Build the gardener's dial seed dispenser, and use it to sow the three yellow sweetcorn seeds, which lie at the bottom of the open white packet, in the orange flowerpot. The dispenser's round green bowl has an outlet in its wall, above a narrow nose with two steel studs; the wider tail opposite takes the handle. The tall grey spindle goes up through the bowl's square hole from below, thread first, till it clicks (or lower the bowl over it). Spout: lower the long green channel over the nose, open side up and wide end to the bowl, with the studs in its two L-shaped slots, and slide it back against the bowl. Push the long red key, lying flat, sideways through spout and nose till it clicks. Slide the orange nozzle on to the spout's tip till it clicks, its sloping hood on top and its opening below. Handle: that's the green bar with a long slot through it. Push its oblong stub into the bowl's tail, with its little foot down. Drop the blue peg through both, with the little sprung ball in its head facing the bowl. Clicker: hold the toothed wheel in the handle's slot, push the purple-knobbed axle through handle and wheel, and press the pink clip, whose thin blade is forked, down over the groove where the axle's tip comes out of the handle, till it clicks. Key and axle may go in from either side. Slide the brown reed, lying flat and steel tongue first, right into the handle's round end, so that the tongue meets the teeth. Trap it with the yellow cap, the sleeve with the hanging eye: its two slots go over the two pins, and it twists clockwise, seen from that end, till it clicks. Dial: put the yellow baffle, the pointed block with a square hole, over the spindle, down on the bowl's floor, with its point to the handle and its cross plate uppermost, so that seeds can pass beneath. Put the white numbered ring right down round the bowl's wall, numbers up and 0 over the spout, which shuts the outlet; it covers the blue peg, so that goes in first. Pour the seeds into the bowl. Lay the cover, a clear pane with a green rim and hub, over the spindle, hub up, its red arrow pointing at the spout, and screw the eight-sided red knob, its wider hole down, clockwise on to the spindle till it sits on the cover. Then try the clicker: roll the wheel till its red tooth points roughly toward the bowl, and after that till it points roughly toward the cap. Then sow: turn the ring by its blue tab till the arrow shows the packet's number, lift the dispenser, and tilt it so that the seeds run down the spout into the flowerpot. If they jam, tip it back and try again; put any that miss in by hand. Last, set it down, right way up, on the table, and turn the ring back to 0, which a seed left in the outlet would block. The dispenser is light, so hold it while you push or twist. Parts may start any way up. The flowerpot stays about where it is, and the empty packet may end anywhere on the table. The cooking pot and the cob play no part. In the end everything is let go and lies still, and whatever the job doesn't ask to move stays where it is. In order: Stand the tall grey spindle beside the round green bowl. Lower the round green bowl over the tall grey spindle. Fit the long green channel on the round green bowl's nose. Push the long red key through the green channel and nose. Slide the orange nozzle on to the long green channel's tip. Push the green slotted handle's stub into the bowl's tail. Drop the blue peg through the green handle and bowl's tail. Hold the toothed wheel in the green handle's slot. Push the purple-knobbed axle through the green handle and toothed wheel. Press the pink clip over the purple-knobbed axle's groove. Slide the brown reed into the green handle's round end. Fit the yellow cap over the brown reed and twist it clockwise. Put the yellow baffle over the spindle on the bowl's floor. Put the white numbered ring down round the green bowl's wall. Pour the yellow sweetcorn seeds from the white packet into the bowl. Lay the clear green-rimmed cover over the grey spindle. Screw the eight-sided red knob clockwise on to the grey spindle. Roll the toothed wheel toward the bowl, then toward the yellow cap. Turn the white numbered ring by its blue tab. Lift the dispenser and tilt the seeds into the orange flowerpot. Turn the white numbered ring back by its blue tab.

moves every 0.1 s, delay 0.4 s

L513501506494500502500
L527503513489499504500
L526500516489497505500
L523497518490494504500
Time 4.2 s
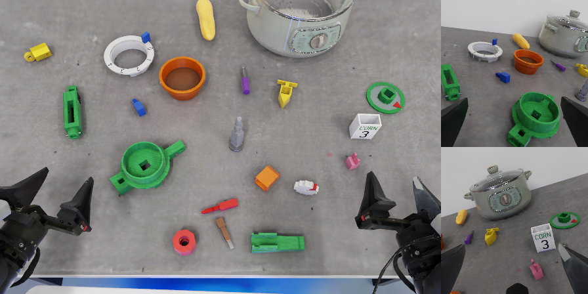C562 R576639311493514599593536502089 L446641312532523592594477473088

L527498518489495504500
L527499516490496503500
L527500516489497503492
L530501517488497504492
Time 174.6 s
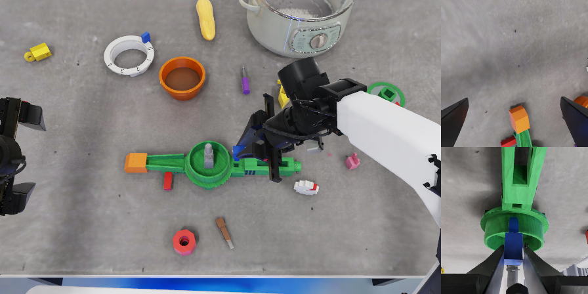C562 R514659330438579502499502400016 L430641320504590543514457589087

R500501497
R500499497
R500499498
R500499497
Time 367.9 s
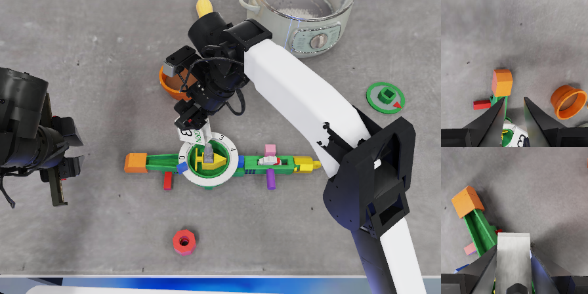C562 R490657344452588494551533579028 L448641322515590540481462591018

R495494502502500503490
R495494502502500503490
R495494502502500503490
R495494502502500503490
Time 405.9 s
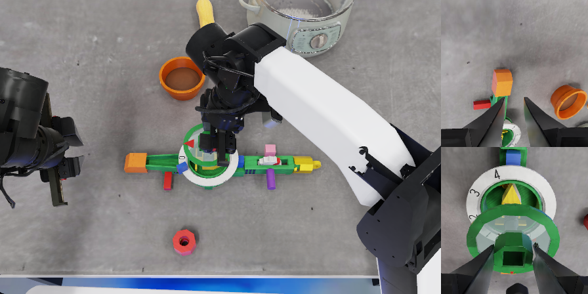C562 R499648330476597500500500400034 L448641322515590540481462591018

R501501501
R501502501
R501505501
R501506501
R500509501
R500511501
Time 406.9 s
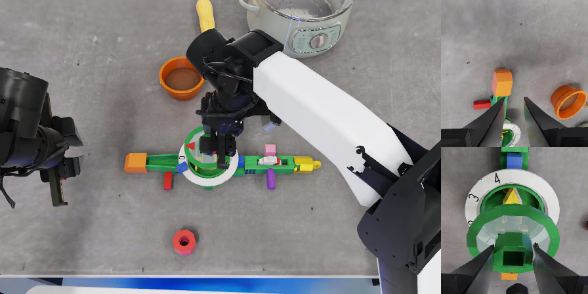C562 R499652330476597500499500400034 L448641322515590540481462591018

R501518500
R502520500
R501515500
R500505501
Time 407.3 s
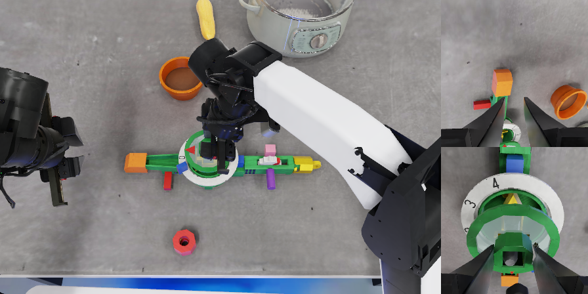C562 R499655330475597501499501400034 L448641322515590540481462591018

R500507500
R500508500
R500509500
R500507500
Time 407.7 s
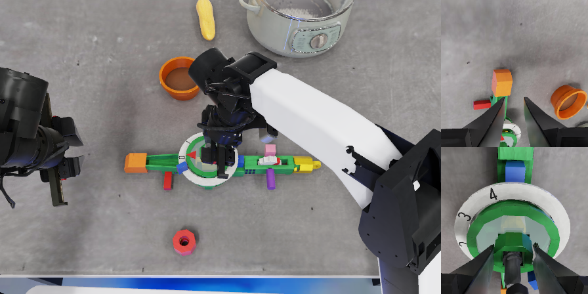C562 R499661330476597501499500400034 L448641322515590540481462591018

R500505500
R501505499
R501505499
R501505499
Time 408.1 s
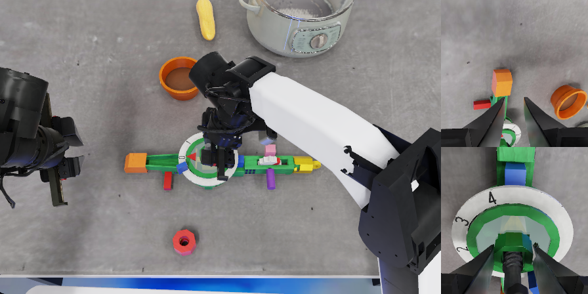C562 R499663330476597500499500400034 L448641322515590540481462591018

R501505500
R501505499
R501505499
R501504500
R501505500
R501505499
R501504499
R501505499
R501505499
R501504499
R501505499
R500502500
R500498501
R499496501500500500490
R499496501
R499497500
R499497500
R499497500
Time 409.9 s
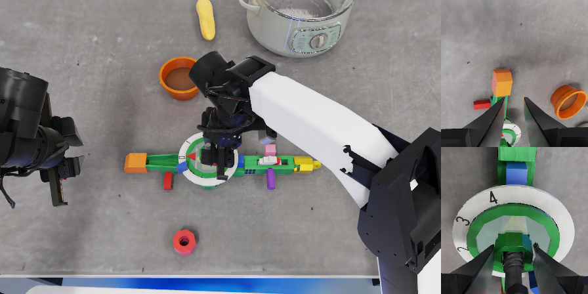C562 R499663330476597500499500400034 L448641322515590540481462591018

R499497500
R499497500
R500497500
R500498500
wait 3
R500501500
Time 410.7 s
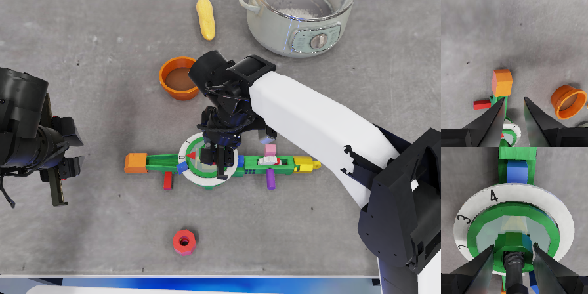C562 R499662330475597501499501400034 L448641322515590540481462591018

R500502500
R500505500
R500508499
R500506500
R500502500
hold
R500502500
R501502500
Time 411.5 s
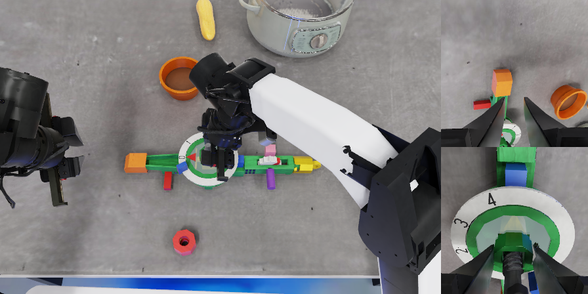C562 R499664330475597501499500400034 L448641322515590540481462591018

hold
hold
hold
R500502500
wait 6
R500501500499500500514
R500501500499500500510
R501501500500500500508
R501501498
R500501498
R500501498
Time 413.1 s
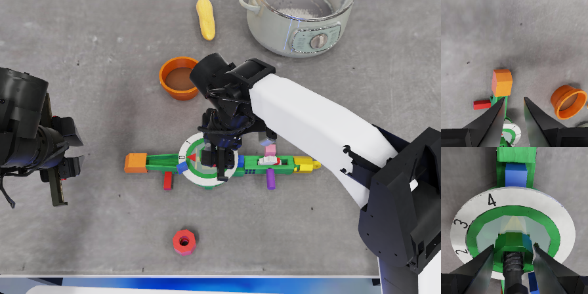C562 R499664331475597501499501400039 L448641322515590540481462591018

R504487497
R507473497
R507457492500499498500
R505450488501498497500
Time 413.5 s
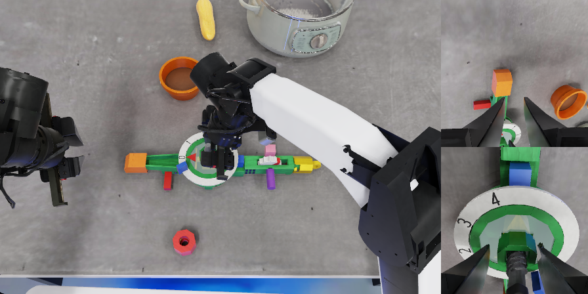C562 R499664331474597501499501400043 L448641322515590540481462591018

R500462476501496495500
R497474467500495493500
R495482466500496493500
R494488466500496494505
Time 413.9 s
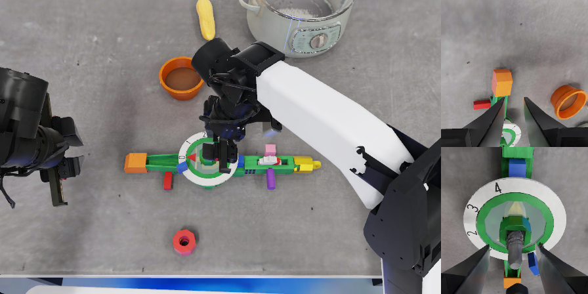C562 R500656331475597501498501400043 L448641322515590540481462591018

R494493465501496494505
R493496464501496493500
R493499464501496493500
R494502464501496493500
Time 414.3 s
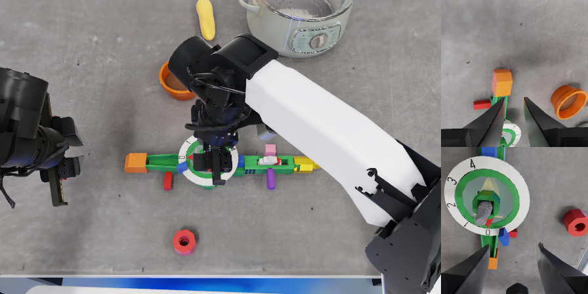C562 R497645321481598501505502400043 L448641322515590540481462591018

R494503466501497494500
R495513471501497494506
R497521476501497494506
R496523480501497495500
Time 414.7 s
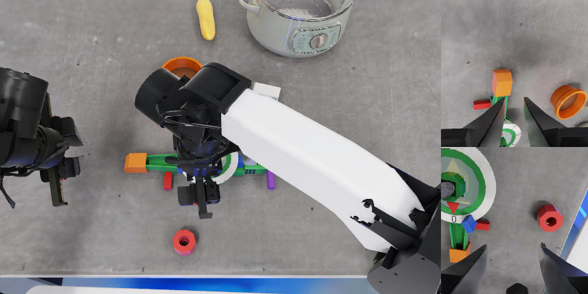C562 R493644306489599501513502401047 L448641322515590540481462591018

R497514489
R498513494
R500514497501500499500
R500514496
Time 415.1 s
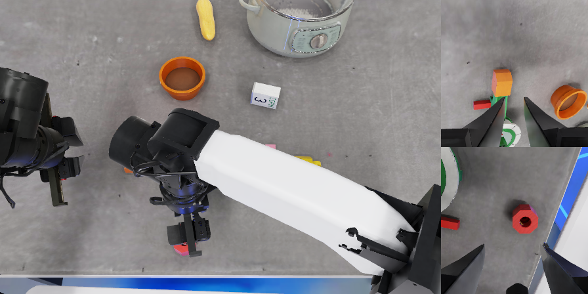C562 R490650295497600501519501402052 L448641322515590540481462591018

R499512497501499499500
R499510498
R500508498
R501506498
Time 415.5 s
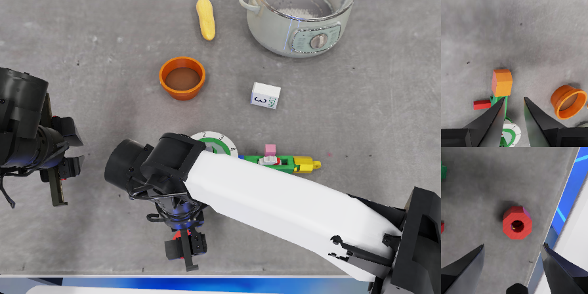C562 R490656292499600501520501402052 L448641322515590540481462591018

R500506498501500499500
R500506498
R500506498
R501503499
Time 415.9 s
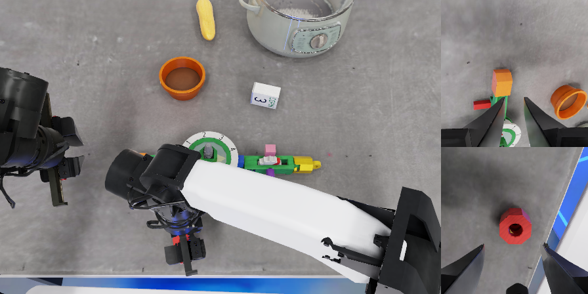C562 R489660291499600501521501402052 L448641322515590540481462591018

hold
hold
R502499499
R502499499
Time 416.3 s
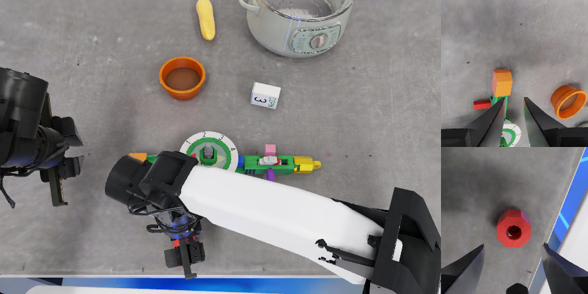C562 R489663290500600501521501402052 L448641322515590540481462591018

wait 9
R513496507502500500500 L509504495499503504500
R526492513504500501500 L517509489498506507500
R531488519506501503500 L521513485496507509500
R530488520507501503500 L519513484496507510500
R530489519507500503500 L519513484496507510500
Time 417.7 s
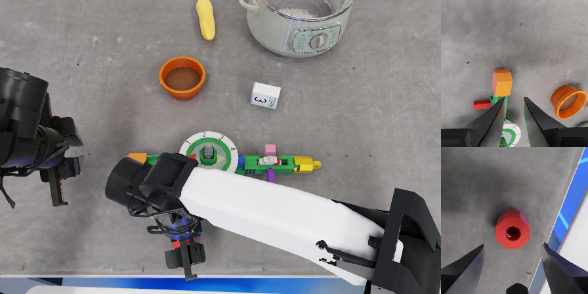C562 R489663290500600502521502402052 L448641322515590540481462591018

R530489520507500503500 L518513484497507510500
R530489520507500503500 L519513484496507510507
R530489520507500503500 L519512484496507509507
R530489519507500503500 L519511485496506509505
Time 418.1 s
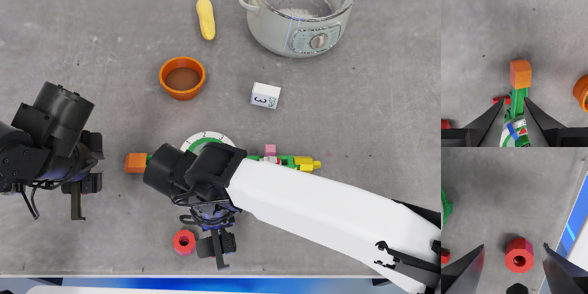C562 R503658295499600508519508402052 L457645317509593536497465593018

R530488520507500504500 L519510486497507509510
R530488520507499503500 L519511485496507509509
R530488520507499503500 L519511485496507509505
R530489519507499503500 L519511485496507509509
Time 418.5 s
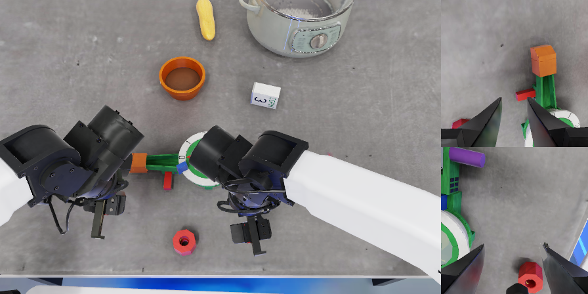C562 R514655301496599515517515403052 L464649311503595531510469595024

R531488519507500503500 L519511485496508509509
R530488519507499503500 L519510485495508508505
R529488519507499504500 L519510485495508508510
R529488519507499504500 L519511484495508508509
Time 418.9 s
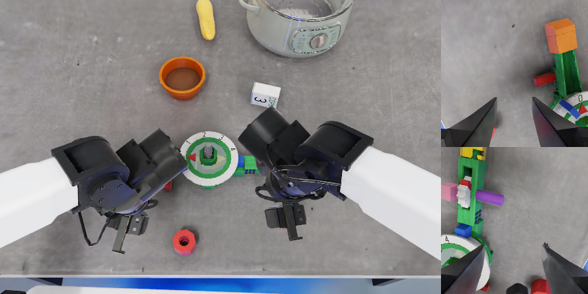C562 R528650308493597523514524404052 L474654305496597526525476594035

R526488518506499504500 L517510484495507508505
R516491513505498503500 L510506489496505506500
R512493511504498502500 L507506491496504505500
R512493511504498502500 L508505491496504504500
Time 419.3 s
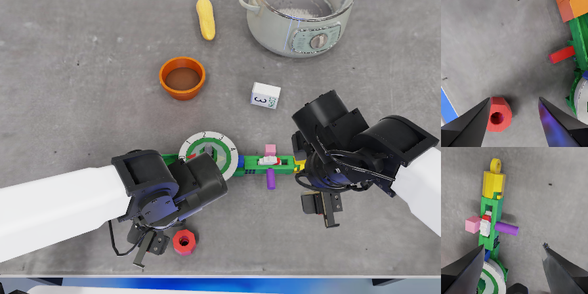C562 R541647314491595530511531406052 L483658299489597521538485591048

R513492511505499502500 L508506490496504504500
R510493510505498502500 L506504491497503504500
R507494509504498502500 L504503493497503503500
R505495508503498502500 L503503494497502503500
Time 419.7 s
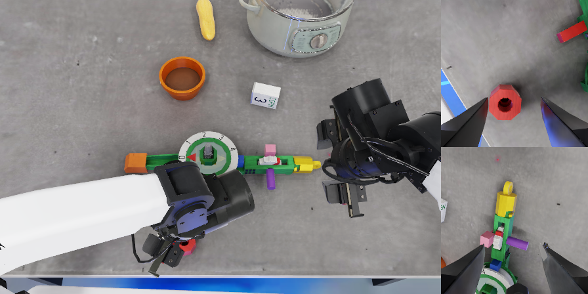C562 R548644317489594534510535407052 L487661296484597518544491589050

R504494508503499502500 L502503495497502503500
R504494508504499502500 L502503494497502503500
R505493508504499502500 L502502494498502503500
R505493508504499502500 L502502494498502503500
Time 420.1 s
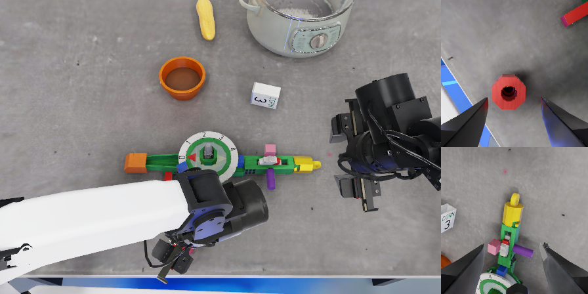C562 R554643320488592536510538408052 L491663293482597516549495587050

R502495507503499501500 L500501496498501502500
R499496506503499501500 L498501497
R498496505503499501500 L497500498
R498496505503499501500 L497500498
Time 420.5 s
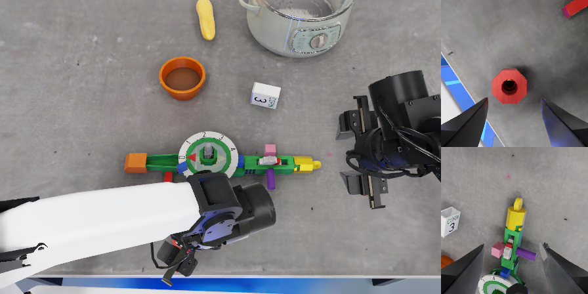C562 R556642321487592538509539408052 L493664292480597514551498586050

R498496505 L497500498
R498496505 L497501498
R498496505 L497501498
R498496504 L498500499
R498496504 L498500499
R498496505 L498500499
R498497505 L498501499
R498496505 L498501499
R498496505
R498496504
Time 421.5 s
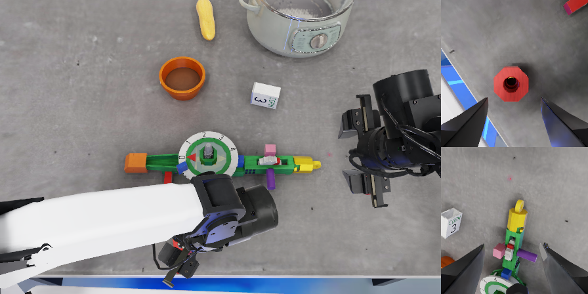C562 R557642321487591538509539408052 L493664291479597513551499586050

R498496504
R498496505
R498497505
R498496505
R498496504
R498496504
R498496505 L497510501
R498496505 L496517502
R498497504 L498516503
R498496504 L500513504
R498496505 L500512503
R498496505 L500511503
R498496505 L501509503
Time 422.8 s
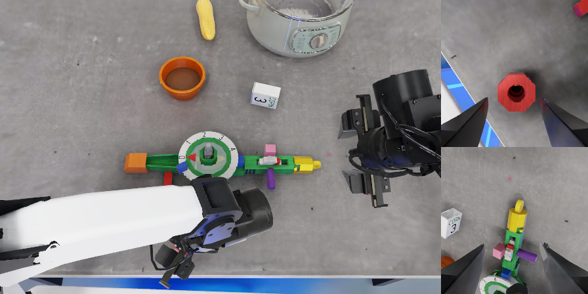C562 R557642321487592538509539408052 L491668291478597512551501586050

R498496505 L501505503
R498496504 L501505502
R498496504 L500506502
R498496505 L500508502
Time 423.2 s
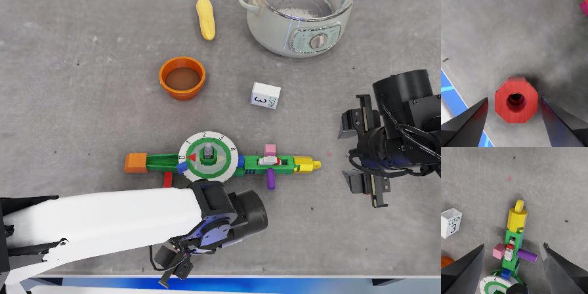C562 R557642321487592538509539408052 L490673292478597512551501586050

R498496505 L500507503
R498496504 L501504503501501500460
R498496504 L501501502501501500460
R498496505 L501500502501500500461
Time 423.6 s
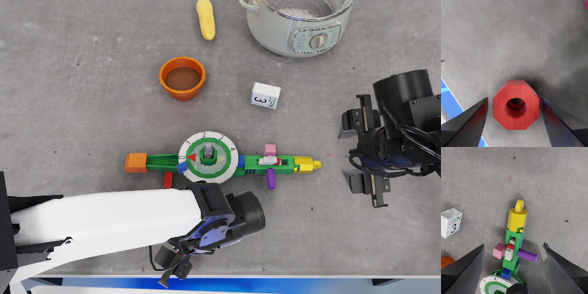C562 R557642321487591538509539408052 L490675292478597512551501586050

R498497505 L501500502501500500461
R498497504 L501500501501500500461
R498496504 L501500501
R498496504 L501500501
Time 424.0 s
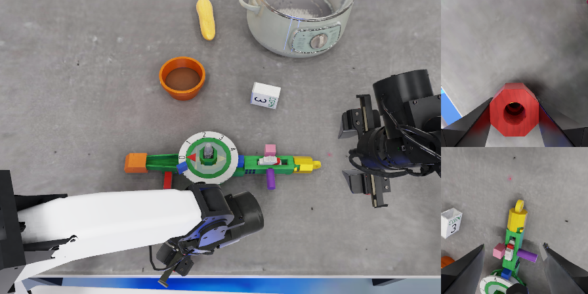C562 R557642321487591538509539408052 L490676293478597512551501586039

R498497505 L501500501
R498497505 L501500501
R498497504 L501500501
R498496504 L501500502
R498496504
R498497504
R498497504
R498496505
R498496505
R498496504
R498496504
R498496504
R491508508497500503500 L501485502501501500490
R484519512491501505500 L501470503500502500490
R486516510492501504500 L498473501
R487514509492502504500 L497477508498507502490
R485515510491502505500 L499476516497512502490
R485519507490502505500 L501476519498513501490
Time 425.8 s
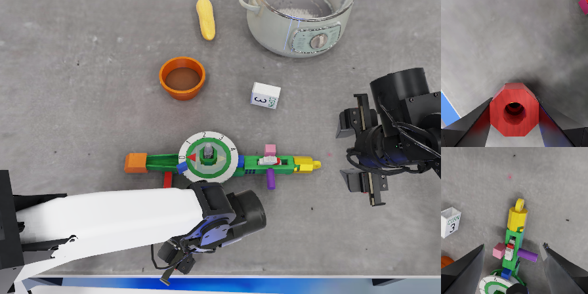C562 R555644322485593535508536407052 L491674294479597514552499585039

R485519507490502504494 L502479521498516502490
R483520509489502504494 L503480524498518502490
R486518508490502504500 L502483520498516501490
R486518507490503504500 L502483521498517501490
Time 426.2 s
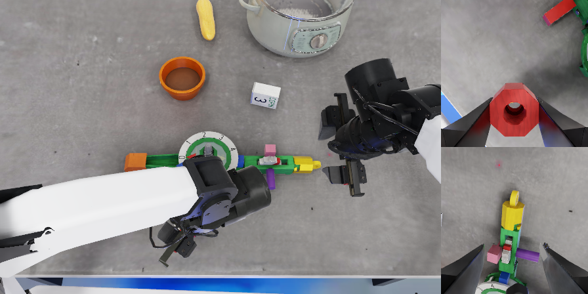C562 R551651325482596522505524403052 L493664299481597516558498581039

R484521508488503504500 L504481524498518502490
R486519506489502503500 L504484521499515501490
R492509502494501502500 L504484520499516502490
R497500501 L505482524499518502490
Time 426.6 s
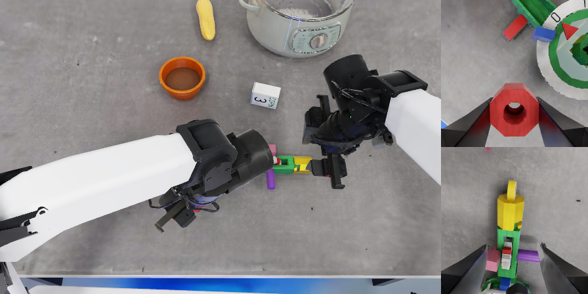C562 R545659329478597510502511401047 L495657309485597518572498569039

L504485521499516501490
L503488518499515502490
L504489515499514502490
L504490515499512501490
